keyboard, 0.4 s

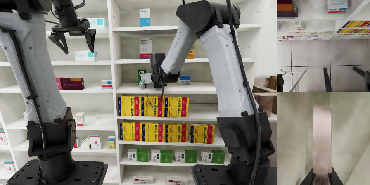R 118 123 771, 21 15 97, -16 -97 18, 14. L -224 -22 541, 3 90 44, 100 -1 -5, 98. Camera 173, 0 26 96, 100 2 0

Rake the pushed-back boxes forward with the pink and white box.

R> a9 r10 i3 q15 x4
